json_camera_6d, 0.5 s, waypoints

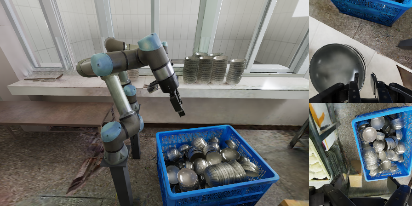R 120 28 584, 46 78 43, 7 -52 85, 88. L 127 -318 1442, 13 83 55, -89 34 -30, 26. Camera 612, 0 -86 -51
{"right": {"position": [0.120, 0.028, 0.584], "rotation": [-0.885, 0.363, 0.290, 0.068, -0.517, 0.853], "gripper": 0.088}, "left": {"position": [0.127, -0.318, 1.442], "rotation": [0.437, 0.450, -0.779, -0.890, 0.341, -0.302], "gripper": 0.026}}

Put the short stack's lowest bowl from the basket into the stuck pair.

{"right": {"position": [0.120, 0.028, 0.584], "rotation": [-0.885, 0.363, 0.290, 0.068, -0.517, 0.853], "gripper": 0.088}, "left": {"position": [0.206, -0.304, 1.327], "rotation": [0.052, 0.483, -0.874, -0.992, 0.126, 0.011], "gripper": 0.026}}
